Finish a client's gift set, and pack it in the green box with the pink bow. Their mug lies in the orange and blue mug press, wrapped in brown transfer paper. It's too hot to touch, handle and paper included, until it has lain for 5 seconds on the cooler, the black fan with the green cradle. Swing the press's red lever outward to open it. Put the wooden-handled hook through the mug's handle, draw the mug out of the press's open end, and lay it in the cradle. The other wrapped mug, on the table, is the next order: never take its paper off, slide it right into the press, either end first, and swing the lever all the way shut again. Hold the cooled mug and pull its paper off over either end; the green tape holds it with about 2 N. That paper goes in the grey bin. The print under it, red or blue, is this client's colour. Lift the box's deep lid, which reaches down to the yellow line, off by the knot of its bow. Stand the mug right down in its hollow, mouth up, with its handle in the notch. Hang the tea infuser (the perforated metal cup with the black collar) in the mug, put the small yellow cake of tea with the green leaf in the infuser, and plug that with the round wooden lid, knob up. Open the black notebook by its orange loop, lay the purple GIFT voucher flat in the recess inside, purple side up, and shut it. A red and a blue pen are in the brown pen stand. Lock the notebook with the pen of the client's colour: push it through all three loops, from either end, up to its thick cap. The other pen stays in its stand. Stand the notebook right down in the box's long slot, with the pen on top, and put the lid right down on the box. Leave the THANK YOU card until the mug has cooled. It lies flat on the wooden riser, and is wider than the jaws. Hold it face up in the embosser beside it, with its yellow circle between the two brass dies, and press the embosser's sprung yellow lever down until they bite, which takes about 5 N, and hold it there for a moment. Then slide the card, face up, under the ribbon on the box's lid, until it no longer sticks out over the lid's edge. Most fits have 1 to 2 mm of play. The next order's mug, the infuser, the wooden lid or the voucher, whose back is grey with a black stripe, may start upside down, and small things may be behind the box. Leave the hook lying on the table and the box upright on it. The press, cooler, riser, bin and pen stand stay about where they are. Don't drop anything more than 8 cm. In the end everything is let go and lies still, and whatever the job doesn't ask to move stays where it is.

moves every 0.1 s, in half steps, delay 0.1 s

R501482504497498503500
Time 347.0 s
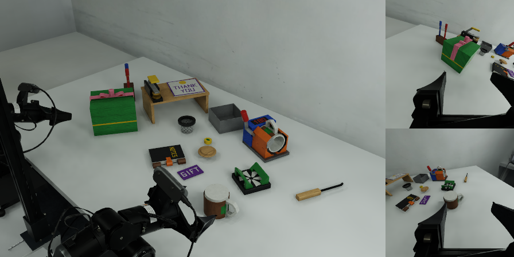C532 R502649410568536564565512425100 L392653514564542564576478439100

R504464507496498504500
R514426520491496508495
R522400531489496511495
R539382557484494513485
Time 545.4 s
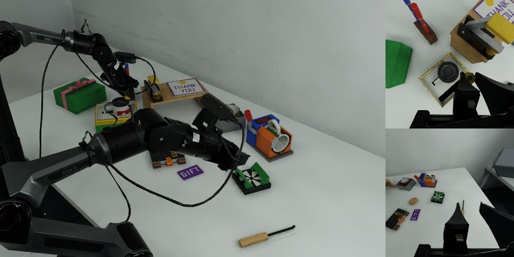C532 R523616414570556545555499416046 L439652545522589539590497456025

L460512536513470504500
L477512520506484503500
L486512508503492503500
L490512501
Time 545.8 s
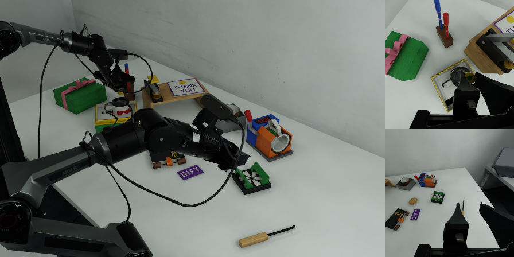C532 R523616414570556545555499416046 L434651551515586548595500470025

L492512500
L492510500
L492510500
L494510500
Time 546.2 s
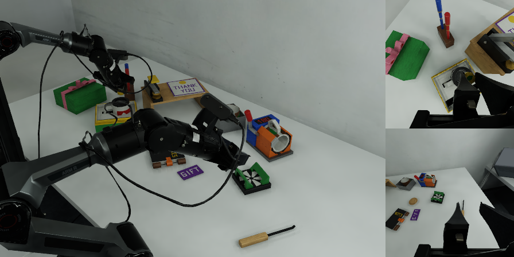C532 R523616414570556545555499416046 L433652551514586549596501471025

L497506500
hold
hold
hold
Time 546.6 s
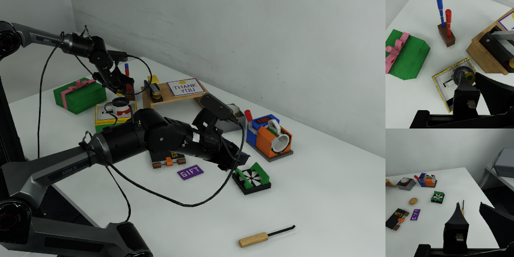C532 R523616414570556545555499416046 L433653551513587548596502471025

L499508501499500499500
L496518501
L499524501
L501528501499502496500
L504524501
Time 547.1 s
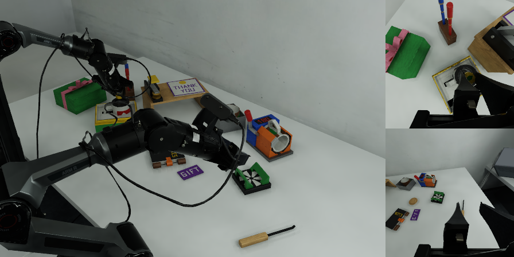C532 R523616414570556545555499416046 L431656551512587547596502471025

L506520503
L506510503
L506504503
L506498503
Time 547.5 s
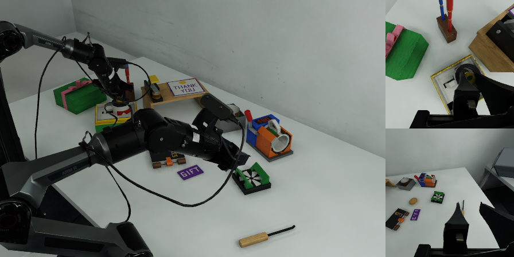C532 R523616414570556545555499416046 L431659551513587547596502471025

L506498503
L506498503
L506498503
L504498501
L504498501
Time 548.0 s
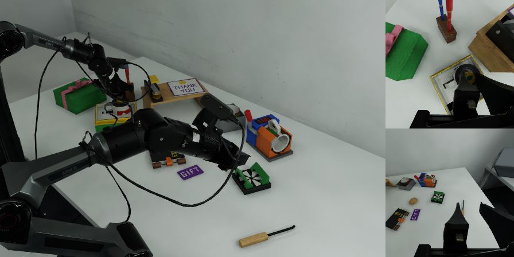C532 R523616414570556545555499416046 L432659551514587547596501470025

hold
hold
hold
R501504518497492503500 L500498500500498500514
R504510535494484506500 L500498500500498500512
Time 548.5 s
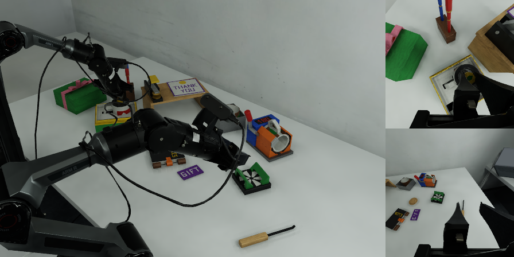C532 R523617414570556545555499416046 L432659551514587547596501470028

R505518571490468507507 L500498500500500500506
R506520600489456508507
R503530629487446507511 L497482491
R500536646489440506508 L495464483
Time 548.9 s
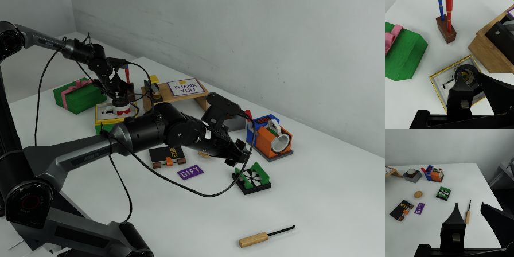C532 R524622425557564552569498427053 L432659551514587547596500471037

R495546653491438506510 L495450477
R491552654493440504507 L495442472500500497500
R484564650493442504509 L512454478504506487500
R479566644496446501507 L526468486509512480500
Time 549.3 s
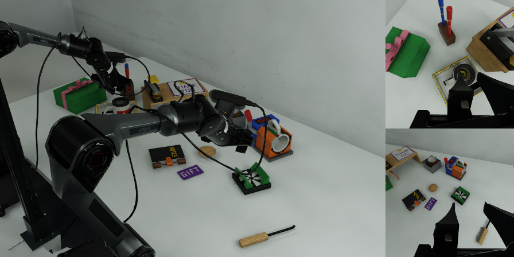C532 R523634450532572562589499455066 L432652549515586549596500471037

R472574637497450500509 L555476491515522463500
R467580633499452499506 L578480491520532452500
R462588624499456499508 L597474470518542438500
R458594617499458499506 L604466452516550431500
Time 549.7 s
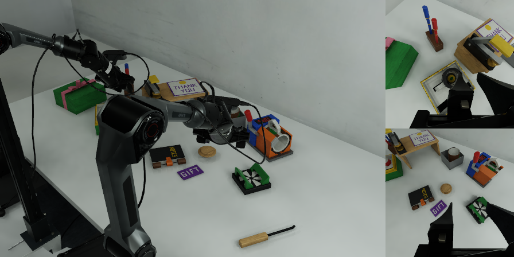C532 R518649472511575565599501483076 L440649548537578551590485459037

R459590599500464497500 L596458420508556428500
R461582586500468497500 L582450398499560428500
R472558563501478496500 L558444368491564431500
R480538548503486497500 L540442349484566435500
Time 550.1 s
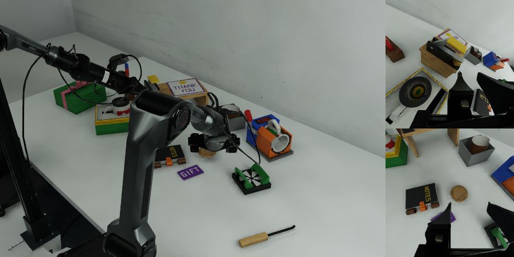C532 R511667487497577563600501503080 L456645536576554536562456434037

R490514530503492497500 L515438338478566440500
R494498520 L495436337472564443500
R496490513 L480442357472554454500
R498488510 L475446377475546463500
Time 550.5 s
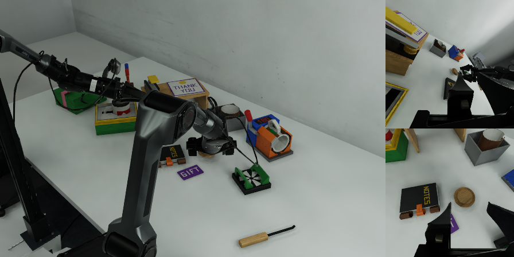C532 R510671490495577563600501507080 L459637511596527499518434427037

R497490508 L481458415483532474500
R497490508 L489470440487522481500
R497492506 L495482466493510490500
R499494504 L496492482494504494500
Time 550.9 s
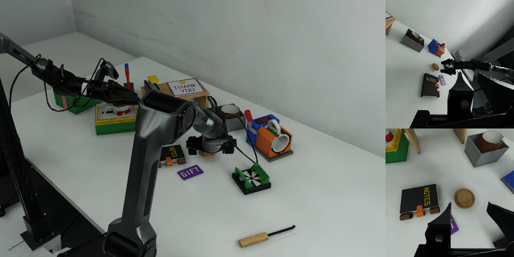C532 R510671491495577564600500507080 L457631498597513480496426433037

R499496501 L496496490
L497496494
L497496494
L497496494
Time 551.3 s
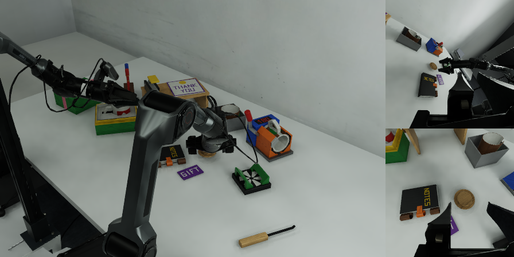C532 R509670492495577564600500508080 L457631497597512479495425434037

L497496497
L499494499
L499496499
hold
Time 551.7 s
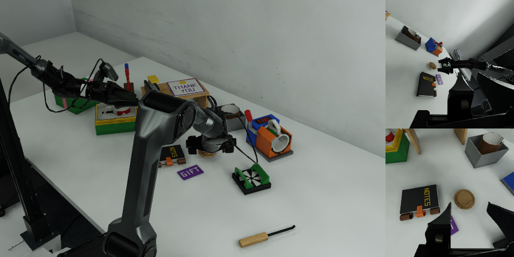C532 R509670492495577564600500508080 L456631496597511479494424435037

hold
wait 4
R496508513
R493518524500502500500
R494530534
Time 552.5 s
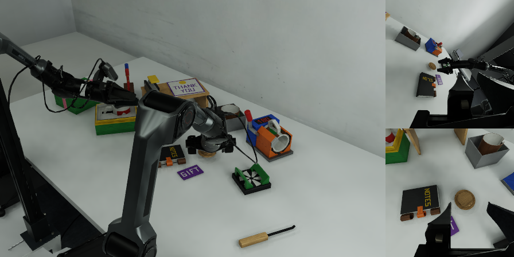C532 R509670492495577564600500508080 L456630496597511479494425435037

R497544537
R501544533
R501538527
R503526517
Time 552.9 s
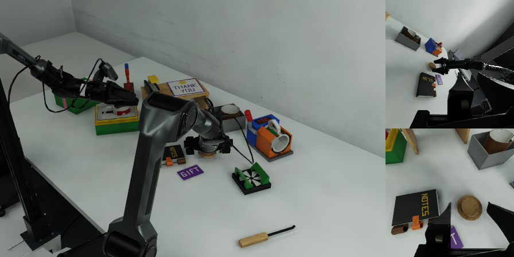C532 R508676498495576564600500507080 L456630496597511479494425435037

R503516509
R503510503
R504508501
R504508501
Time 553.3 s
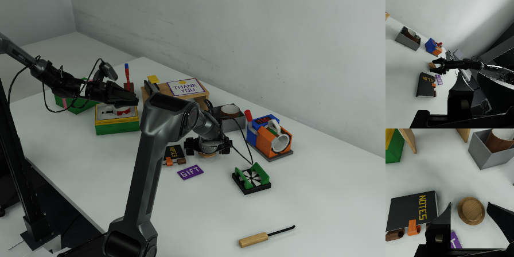C532 R508677499495576564600500507080 L456630496597511479494425435037

R503508500
R501506499500500500495
R501502499500500500495
R501502499500500500490
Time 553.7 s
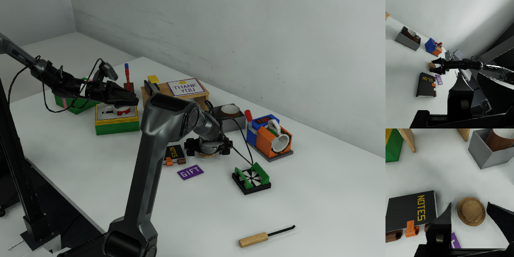C532 R508678499495577564600500507078 L456630496597511479494425435037

R501502499499502501490
R500502500499500501490
R500502500500500500490
R500500500500500500490
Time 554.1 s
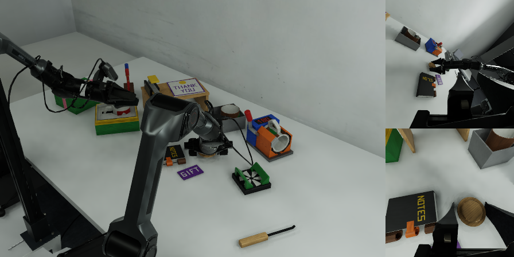C532 R508678500495577564600500507064 L456630496597511479494425435037

R500500500500500500490
R500500500500500500490
R499500499500500500490
R499500499500500500495
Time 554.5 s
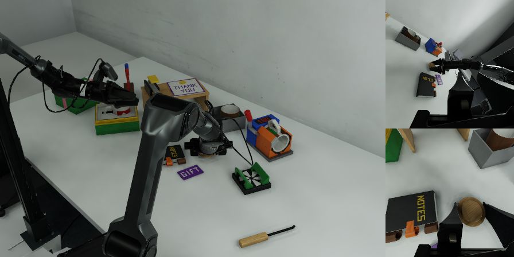C532 R508678500495577564600500507057 L456630496597511479494425435037

R500500500500500500495
R500500500500500500495
R500500500500500500505
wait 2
R499482499
R499462499
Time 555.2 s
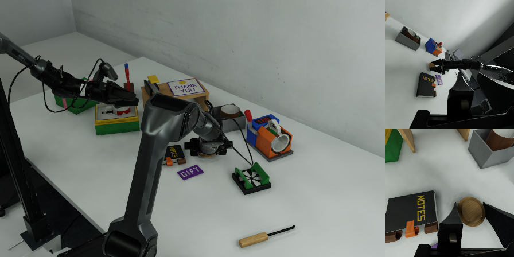C532 R508678499495577564600500507057 L456630496597511479494425435037

R496444499500502506500
R494426500503504509500
R477432500503514525500
R466446497500522540500
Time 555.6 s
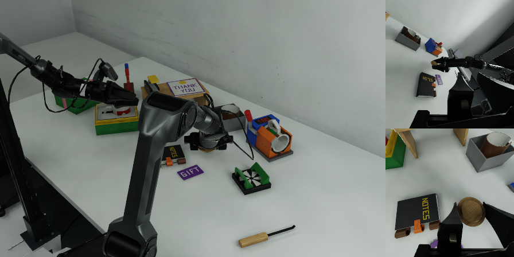C532 R508672499495577564600503504057 L456630496597511479494425435037

R453456495498530558500
R445458495496536568500
R441456496495538575500
R439452498495540578500
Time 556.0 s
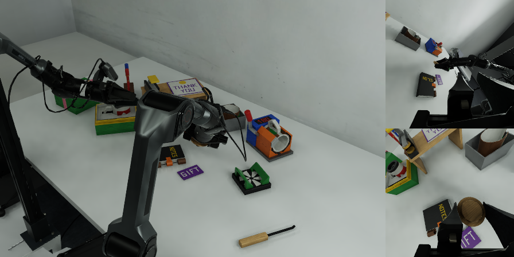C532 R501666498484575564594532486057 L456630496597511479494425435037

R439450498492538581500
R441448496491538582500
R442446492488536582500
R445442492488534582500
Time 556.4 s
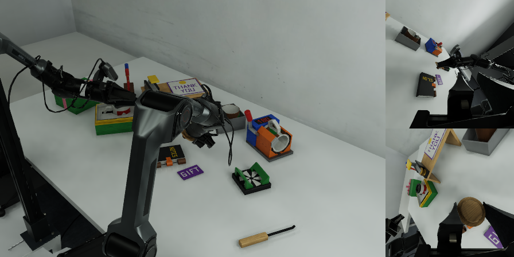C532 R492660499468568566566566464057 L456630496597511479494425435037

R446438488483532583500
R448434487482530585500
R449428485479526585500
R449426485479524585500
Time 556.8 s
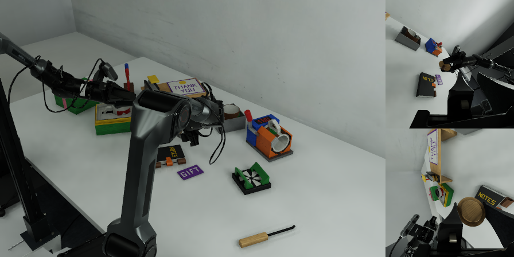C532 R484652498453556568523582448057 L456630496597511479494425435037

R451422484478520583500
R452420482476518582500
R455426483479512570500
R456434484481508561500
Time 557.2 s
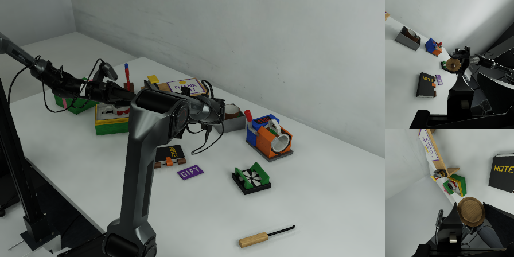C532 R477641496441542569480575437057 L456630496597511479494425435037

R451450490488504542500
R442462495494502528500
R439474501498500516500
R442480504500498508500
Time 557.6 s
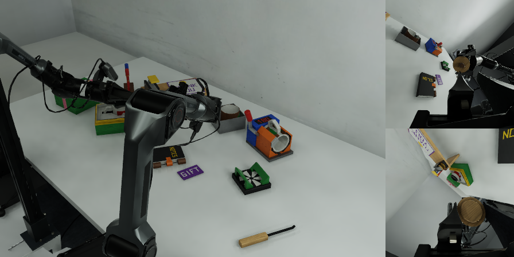C532 R470635495435533569462564433057 L456630496597511479494425435037

R463486502
R480490500
R492490497
R496492496
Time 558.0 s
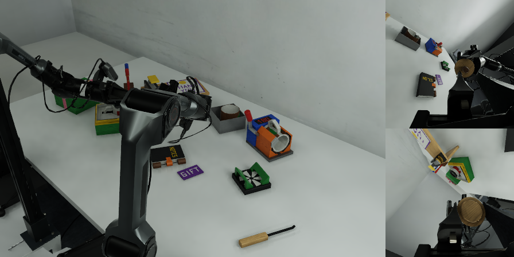C532 R464634496434532568461563433057 L456630496597511479494425435037

R497490497
R497490497
R497492497
R497496497
hold
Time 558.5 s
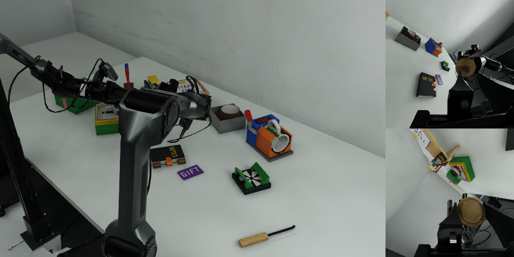C532 R464633496434531569460563433057 L456630496597511479494425435037

hold
hold
L511496497503502500500
L521492496
L534494495
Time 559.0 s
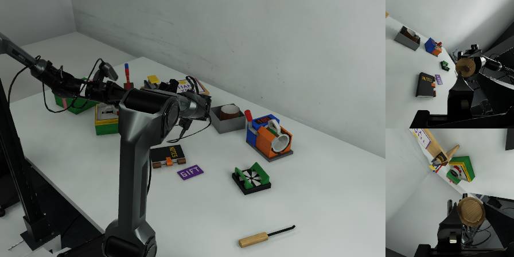C532 R464633496434531569460563433057 L457630495597510478493425434037

L541502496
L540510500
L537512503
L525510506
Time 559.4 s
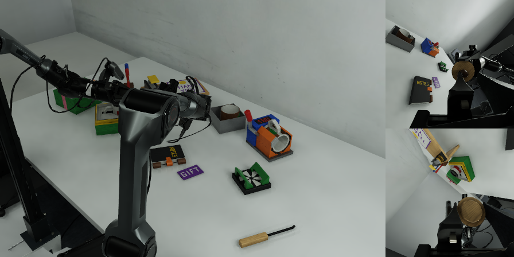C532 R464633496434531569460563433057 L462628493597509476491425434037

L517510509
L510510510
L508510509
L507508507
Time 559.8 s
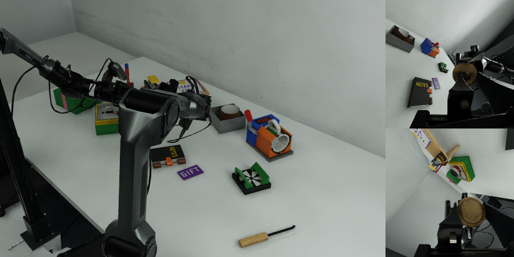C532 R464633496434531569460563433057 L464629493597509477491425434037

L507508507
L506508506501500504495
L504506504500500503495
L501502501501500501490
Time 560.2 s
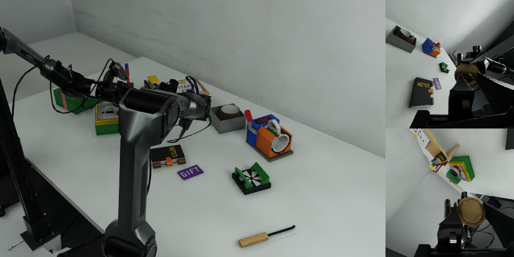C532 R464633496434531569460563433057 L465629494597511478493426434034

L500502500500500500490
L499502499500502500490
L499500499500502500490
L499500499500502500490
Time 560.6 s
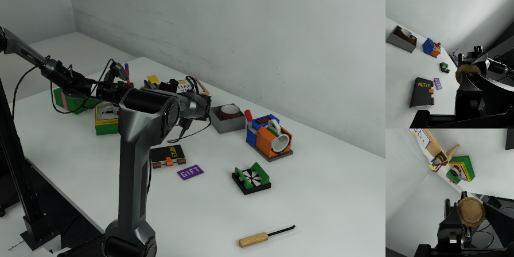C532 R464633496434531568460563433057 L465630494597511478493426433019

L499498499500500500491
L499498499500500500493
L500498500500500500495
L499498501500500500495
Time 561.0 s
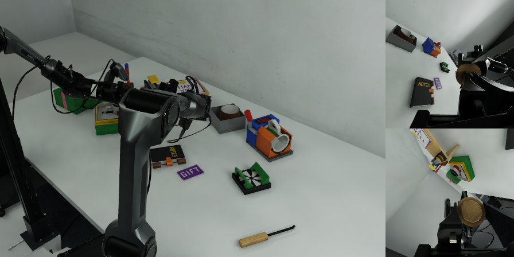C532 R464633496434531568460563433057 L465630494597512477493426433014

L500498500500500500505
hold
hold
hold
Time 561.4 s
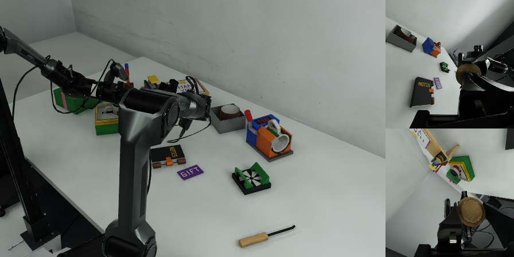C532 R464633496434531568460563433057 L465630494597512477493426433014

R500500500500500500516
R500500500500500500516
R500500500500500500510
hold
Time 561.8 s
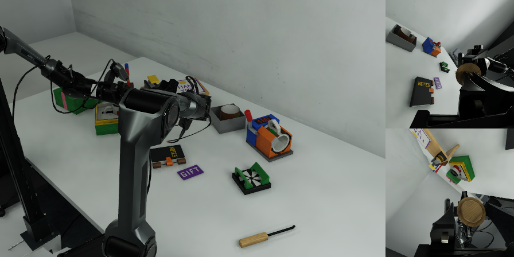C532 R464633496434531568460563433071 L465630494597512477493425434014

hold
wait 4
R513494487
R526488475
R544482454499502499500 L494502506
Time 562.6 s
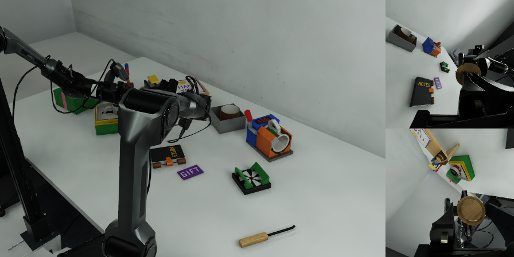C532 R464632495434531568460563433072 L465630494597512477494426434015

R562482440497502494500 L489504511
R566496427496504476500 L486506520501498499500
R566508419495504458500 L484508524503498500500
R570522412495506435500 L492506541511492503500
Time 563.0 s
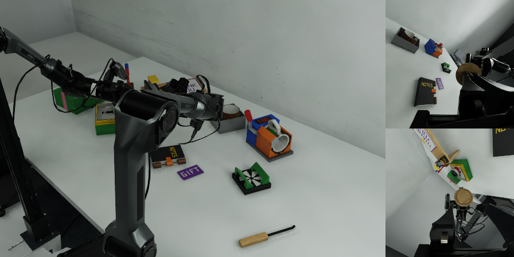C532 R473628486437534570464566435072 L464630497597512479495426433015

R577530408494506419500 L504504558518484507500
R589532405494508411500 L517496595530470513500
R599530404491510408500 L524490628539458517500
R603522399490510407500 L518484653542448523500
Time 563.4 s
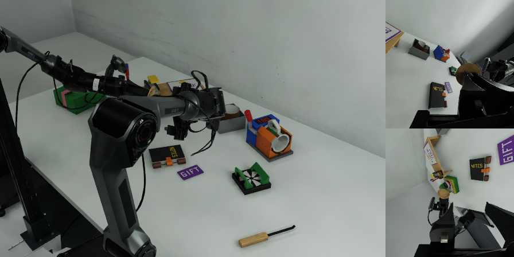C532 R484630470457558570493575434072 L465630508598518491505435424015

R607516398490510407500 L509482667542440526500
R610506395487510407500 L490484672538436533500
R610498392486510405500 L475486672533436540500
R606486388483512405500 L450502663522438551500
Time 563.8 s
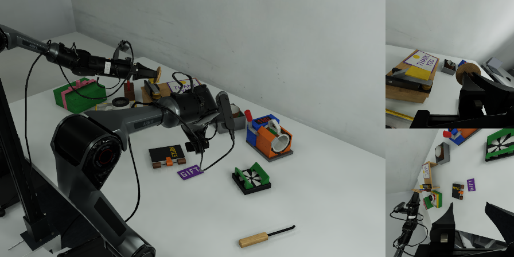C532 R499630452493574567527566430072 L467626535591530529539459418015

R603476385481512406500 L432516653513440560500
R596464381477512408500 L415540622499448568500
R589456379476512409500 L407558594486458575500
R575452388474512416500 L406578544467476577500
